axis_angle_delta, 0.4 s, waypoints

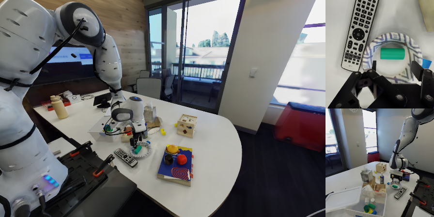R 428 -81 81, -1 9 -100, 98 19 1, 71. Camera -7 -537 643, 78 45 -43, 50 -87 -1

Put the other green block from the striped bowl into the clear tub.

position: 0.2 1.0 -4.2; rotation: -0.99 -0.03 -0.14 4.4; gripper: 7.1
